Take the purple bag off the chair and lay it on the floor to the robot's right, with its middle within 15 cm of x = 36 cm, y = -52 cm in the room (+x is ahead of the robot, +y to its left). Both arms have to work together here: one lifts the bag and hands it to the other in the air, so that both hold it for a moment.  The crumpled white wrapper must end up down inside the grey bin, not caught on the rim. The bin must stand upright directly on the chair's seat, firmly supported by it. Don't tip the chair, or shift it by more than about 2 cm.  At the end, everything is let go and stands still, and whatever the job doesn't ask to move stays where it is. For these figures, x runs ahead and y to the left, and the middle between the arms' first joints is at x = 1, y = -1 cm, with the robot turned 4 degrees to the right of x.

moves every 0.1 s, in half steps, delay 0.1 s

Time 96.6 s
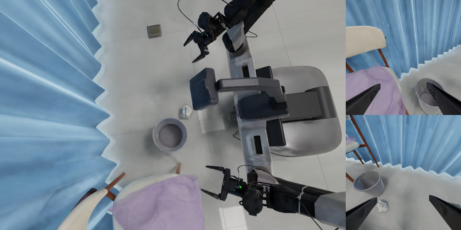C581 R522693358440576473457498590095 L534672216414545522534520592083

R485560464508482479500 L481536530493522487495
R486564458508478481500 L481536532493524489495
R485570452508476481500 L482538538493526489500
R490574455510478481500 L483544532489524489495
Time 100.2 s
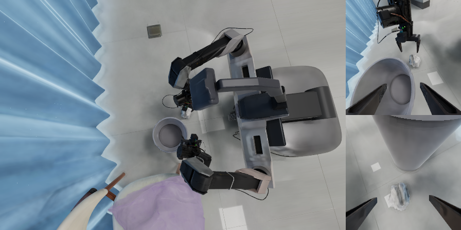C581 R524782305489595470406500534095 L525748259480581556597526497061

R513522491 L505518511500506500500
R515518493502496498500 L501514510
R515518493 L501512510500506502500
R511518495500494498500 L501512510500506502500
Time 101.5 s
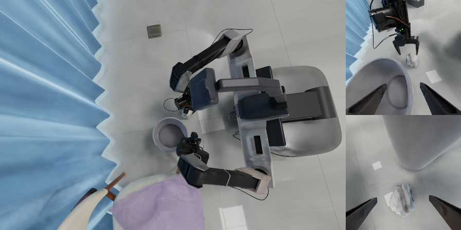C581 R526787303490595470405500531095 L526754262483581556596526492061

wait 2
R502530496502492502500 L499520510
R505560494502486502500 L496540518502500498500
R508556499502490498500 L500538516
R509560509 L505538509500500498494
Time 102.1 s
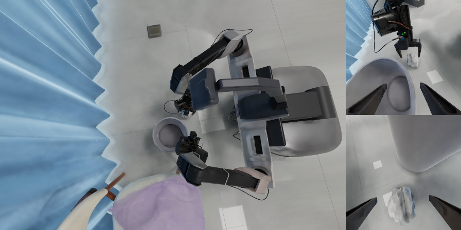C581 R527794301492595470403499523095 L525758264483581556596526491061

R501562508 L501536506500500498494
R496546504 L499528506
R505544509 L504526504500500498495
R504540504 L504524502500500500495
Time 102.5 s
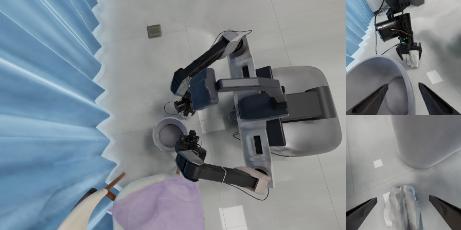C581 R527802301492595470403500523095 L525763265484581556596526491054

R497540506 L502524502
R501534508 L502520500
R501524506 L500514500
R499512506 L498514500500500500494
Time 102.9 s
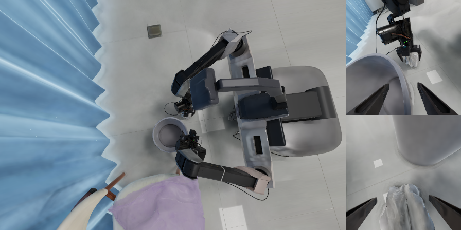C581 R527808301492595470403499523095 L526766266484581557596526491051

R497506506 L498516500500500500494
R496502504 L498518500
R496502504 L500520500
R498502504 L500520500
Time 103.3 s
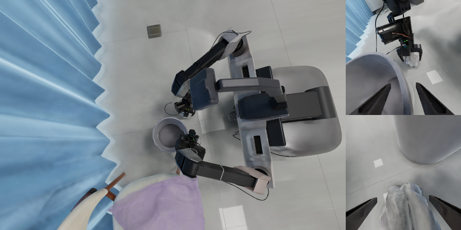C581 R527809301493595470403500523095 L525768267484581557596526491046

R498502504 L502516498
R498500504500502500460 L500508498500500498460
R498500502500502502460 L498504498500498500460
R498500502500500502460 L498502498502498500469
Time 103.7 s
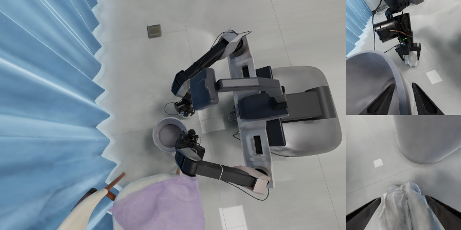C581 R527809302492595470403499524063 L525770267484581556596525491015

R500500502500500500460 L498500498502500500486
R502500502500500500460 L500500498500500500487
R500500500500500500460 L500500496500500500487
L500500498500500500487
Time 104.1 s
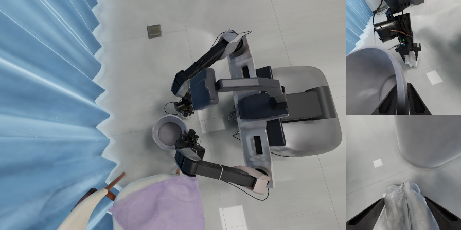C581 R527809302492595470403499524063 L525770267484580557596525491014

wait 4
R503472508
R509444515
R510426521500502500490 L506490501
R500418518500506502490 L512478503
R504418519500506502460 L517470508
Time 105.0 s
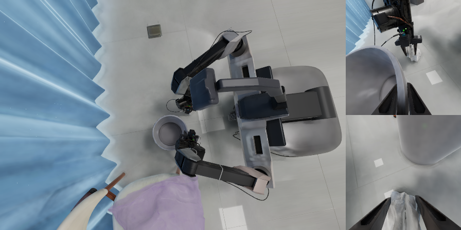C581 R530799308493596472403500525027 L527770266485581556597524491014

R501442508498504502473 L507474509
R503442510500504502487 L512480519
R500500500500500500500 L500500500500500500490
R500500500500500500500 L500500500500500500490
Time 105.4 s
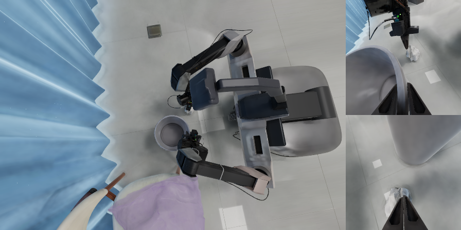C581 R531790310492596472404500528000 L530768266486582555597523491014

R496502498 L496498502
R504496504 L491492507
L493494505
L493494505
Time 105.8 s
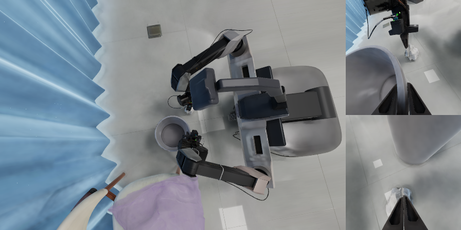C581 R531791310492596472404500528000 L530768265486582555597523491014

R496498500 L493494505
R500494500500502500540 L508492517
R504490502500502502540 L520490524
R506490503498502502540 L531492529
R506492503498502500540 L530494525
R504494500500502500540 L520496518
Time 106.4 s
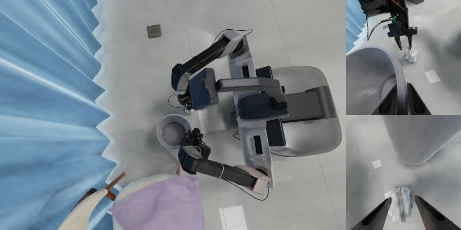C581 R532790311491595472405499530057 L533767269485582555597523492014

R502492500500500500536 L513502513
R504492500498500500520 L507510509
R506490499498502500508 L507514507
R506492499 L505516507
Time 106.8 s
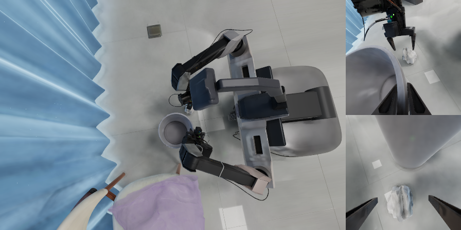C581 R532789311490595472405500531093 L536768270485582555597523491014

R506490499 L501514508
R504492496 L499510508
R502494496 L501506506500500500540
R501498494 L502502504500500500540
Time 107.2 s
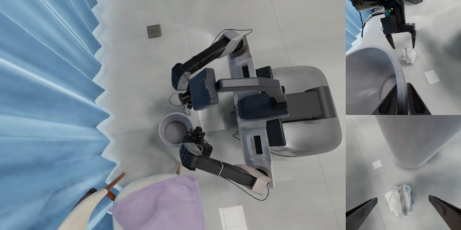C581 R533788312491595472405500531093 L535770271484582555597524492021

R502498496 L502502504500500500534
R502498496 L504502502500500500514
R502498496 L504502500
L504504500
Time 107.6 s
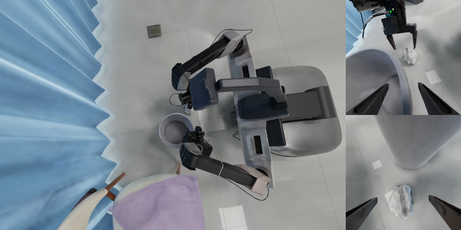C581 R533788311490595471405500531093 L535770271483581556596525492054

L504502500
hold
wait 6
R502518502510506497500 L501472494
R504536504521512494500 L503442488
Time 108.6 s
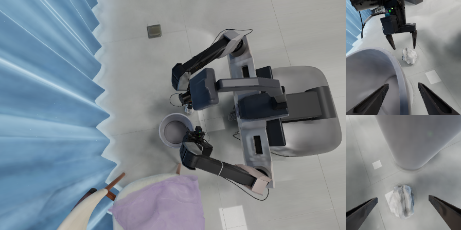C581 R533788312490596474406500533093 L536769271485582555597524491054

R502538498519510494500 L499432490
R504540498511504495500 L492428481500498502500
R502544498 L493428469496496500500
R504542502 L491434469496496502500
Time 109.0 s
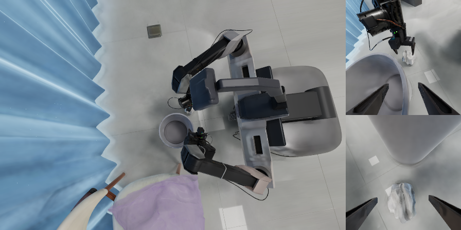C581 R533795311491598482407499538093 L537758267486583554597522491054

R507542507 L488440459494492503500
R503542508 L491448447490490501500
R501540506 L496452443490490499500
R503528506 L490466461494492501500
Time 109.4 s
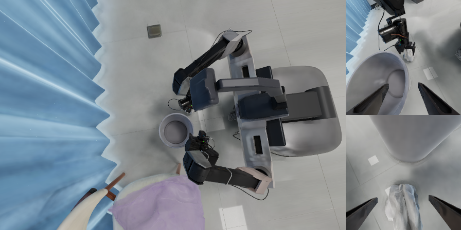C581 R533802311491598483407499538093 L537748259484586548597522494054

R503524506 L491472467496494502500
R501522506 L497476468494494501500
R499522506 L501478466494494499500
R501520506 L499480474496494502500
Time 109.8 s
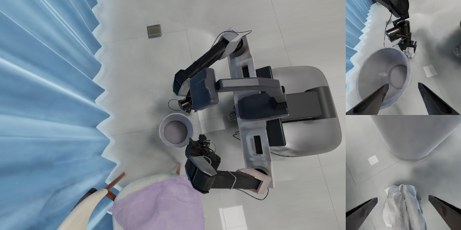C581 R533805311491598483407499538093 L537744253482588545597522496054

R501518506 L496484478
R501514506 L498486480498496500500
R499512506 L498488482498496500500
R499512506 L500488484496498500500
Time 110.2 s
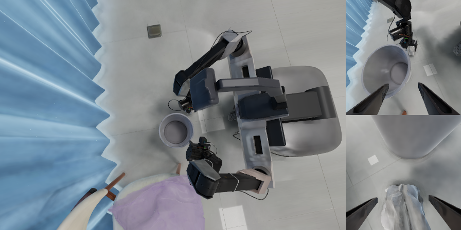C581 R533807311492598483407499538093 L536742250480588543597522498054

R500514504 L502488484
R499512506 L499490486498498502500
R501508506500500498460 L499494490
R499506506500500498460 L499498494
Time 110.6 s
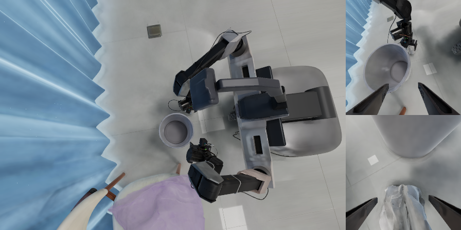C581 R534808311492598483407499538081 L537740248481589541598522499054

R500506504500500498460 L498498496
R498504504500500498460 L498498496
R500504504500500498460 L498498498
R499504506502500500460
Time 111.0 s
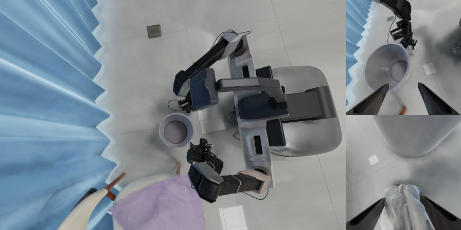C581 R534809311493598483407500538061 L537740248480589541597522499054

R500502504
R500502504
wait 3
R500476502
R500448502
R500410498498502500490
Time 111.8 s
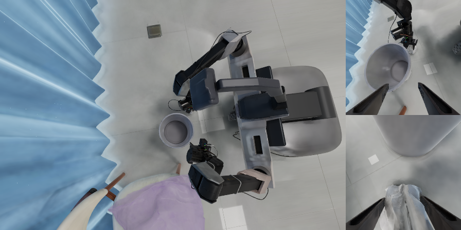C581 R535806314494599485407500537061 L536740248480589541597523499054

R487382485496504504490
R484368476494506503490
R484366474494510503490
R484368478493512505490
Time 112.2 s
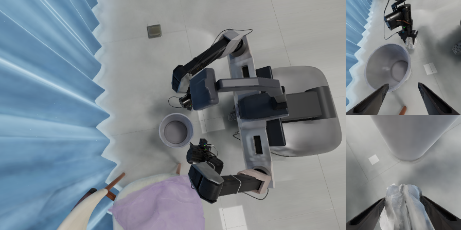C581 R534786313493599486410500543061 L536740248480589541597523499054

R488368479494510503490
R490368481496508504490
R488366481494510503490
R483368470491512505490
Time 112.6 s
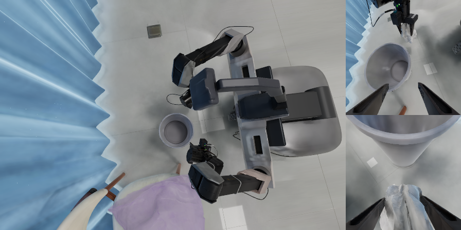C581 R534764312492599486414500550061 L536740248480589541597523499054

R479370466493512505490
R468384441491512505490
R454400417489514505490
R449434409491514505490
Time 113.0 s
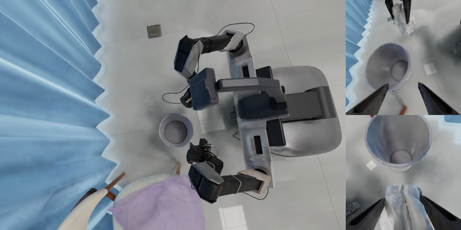C581 R529745305490599487419499559061 L536740248480589541597523499054

R456462415494510503490
R465480424496508502490
R471492425496508502490
R471498423496508502490
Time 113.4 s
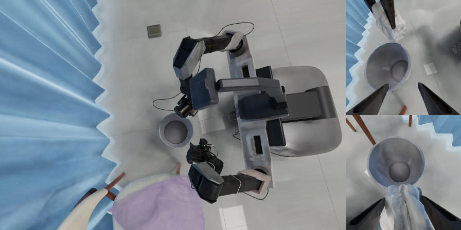C581 R520740291487598486424499565061 L536740248480589541597523499054

R475500429496506500490
R487500450
R490498457498502500490
R492496459
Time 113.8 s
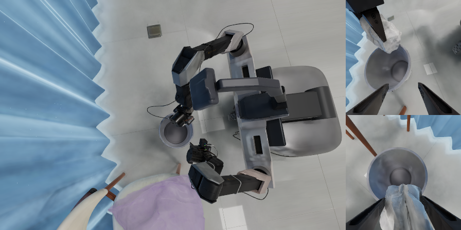C581 R515741282487598486427500568061 L536740248480589541597523499054

R490496459498502502490
R493496465
R497496472498502500490
R499494474
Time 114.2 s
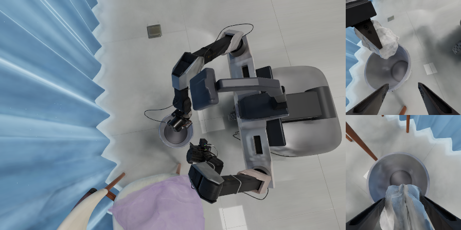C581 R512741277486598486428499570061 L536740248480589541597523499054

R500494476
R500494476
R500494478496502500490
R500494478
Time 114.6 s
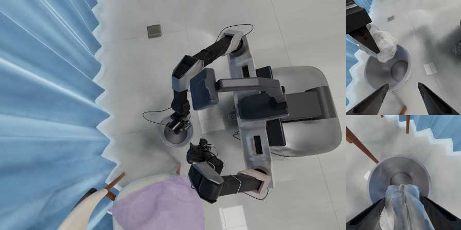C581 R511741274485598486429499571061 L536740248480589541597523499054

R504492484
R507492489
R509492491
R509492491
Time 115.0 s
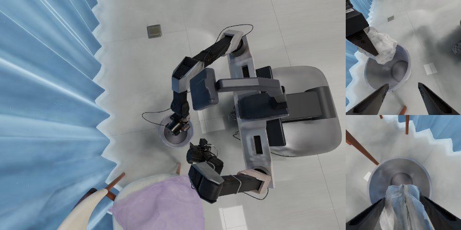C581 R510742273485598486430500571061 L536740248480589541597523499054

R509492491
R507490491
R505492492
R502496496
hold
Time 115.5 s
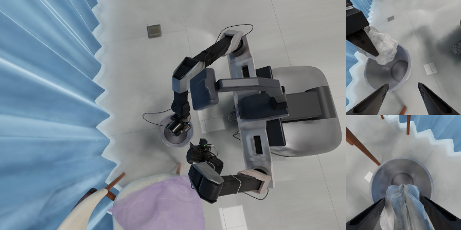C581 R511741272486598485429500571061 L536740248480589541597523499054

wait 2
R498526498500496502490
R496554496500490502490
R496578496500488502490
R498592502502490500490
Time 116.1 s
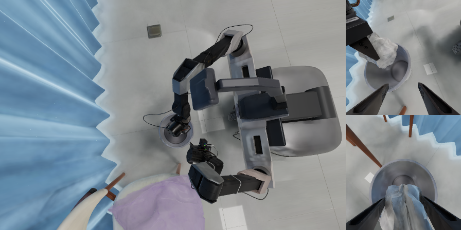C581 R511747270485597482425500566061 L536740248480589541597523499054

R496594502500490500490
R498564502500494500490
R496564504502494500490
R496570498500490500490
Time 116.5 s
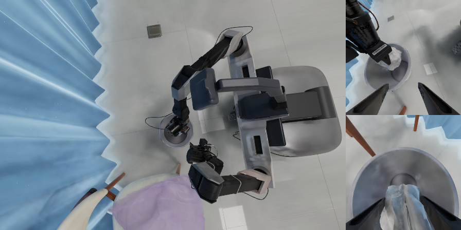C581 R511760269486597481421500561061 L536740248480589541597523499054

R490582497498490502490
R497566506502494500490
R499568506502494500490
R496572498498490502490
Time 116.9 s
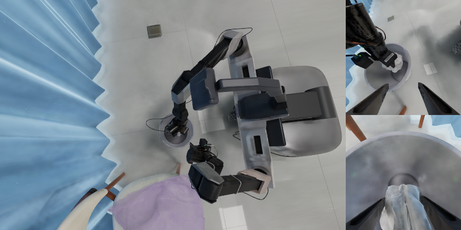C581 R510771268486597479417500556061 L536740248480589541597523499054

R490582497498490502490
R499568508502494500490
R503568508502494498490
R502566502500492500490
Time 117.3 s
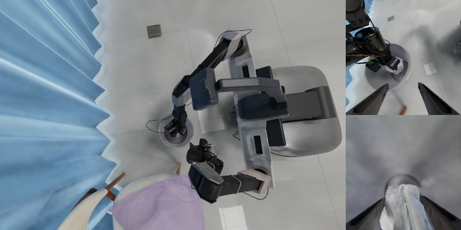C581 R509783267487596477414500550061 L536740248480589541597523499054

R492564501500494502490
R499560508
R503540508
R503532506
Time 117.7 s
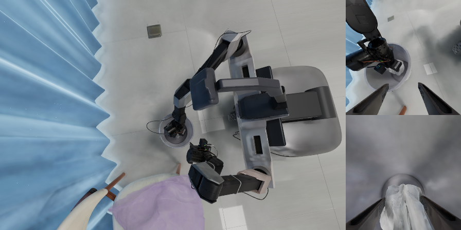C581 R508792266486596476412499548061 L536740248480589541597523499054

R500530504
R496530504
R499530508
R503528508
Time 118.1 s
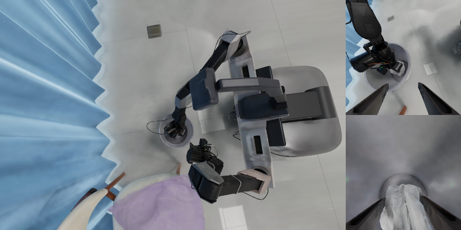C581 R508795265486596476412499548061 L536740248480589541597523499054

R501526508
R497524508
R499524508
R499520508500500500526
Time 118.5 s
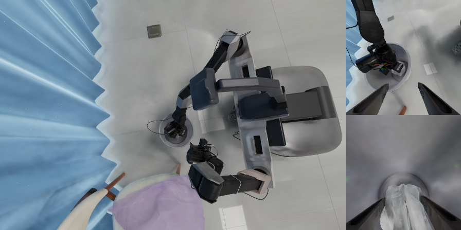C581 R507798265486596476412499548061 L536740248480589541597523499054

R503516508500498500526
R499508508502500500522
R497504508502500498505
R493502505
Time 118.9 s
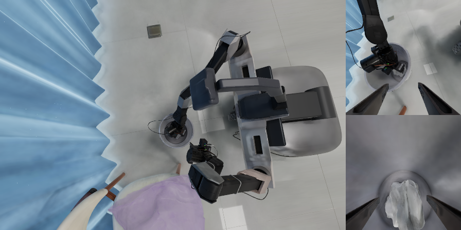C581 R509800266486596476412499547086 L536740248480589541597523499054

R493504505
R495504506
hold
hold
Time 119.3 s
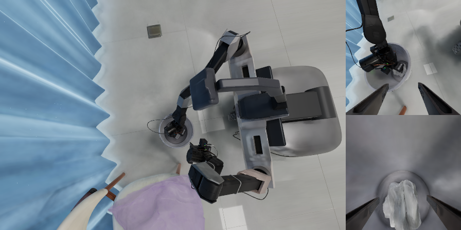C581 R508800266486596476412499548086 L536740248480589541597523499054

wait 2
R500472502 L502490496494490497500
R502446502 L505478492488482497500
R498416502502500498500 L504468496488482501506
R485396492 L504464498488482501506
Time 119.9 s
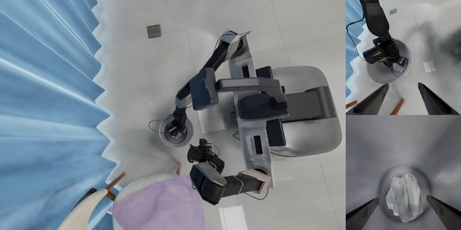C581 R511796270489597479412501547086 L537738245477592531597521508056

R487394489500500502500 L506464499488482501500
R495432493 L500474502494490501500
R497436494 L500474502496488504500
R502432500 L503474494490480503500
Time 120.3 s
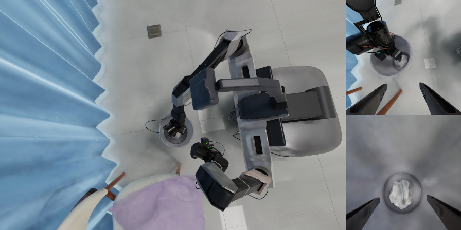C581 R508781268488597478412500548086 L538733243475595520596522518059

R508418501502500498500 L508468497488480503500
R499434494 L504476502494490501500
R495434493 L502476502496490504506
R500430500502500500500 L507474493492482503506
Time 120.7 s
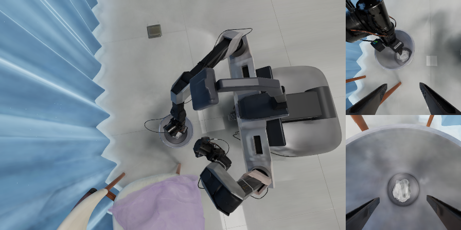C581 R508770269488597479412500548086 L540729241473596509593524527061

R508418503 L513470491490480503500
R501436494 L504480500496490504500
R496436500499496506500 L506478497496488504500
R497430510503490510500 L514474485490478503500
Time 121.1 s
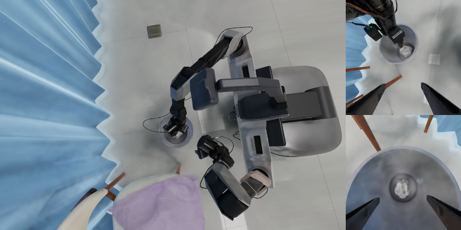C581 R508759270488597481412499548086 L543725239471596499589527537064

R505430511503488510500 L513472487490482503500
R499420510500486518500 L512470485489480507508
R494418518502482524500 L515468475487474509508
R498434516500484518500 L514476483489484505505
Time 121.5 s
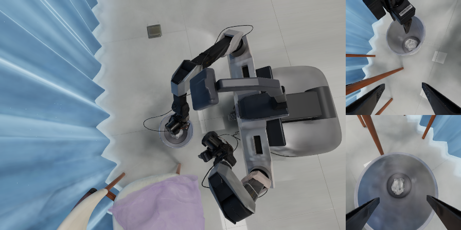C581 R509747274480596483408487537086 L547720233469594484579535550071

R499430514500486520496 L508476483489484507500
R498426520502484524500 L507474473487478511500
R505436515500484518500 L506478480489484507500
R502432518498486518500 L500480480489484507507
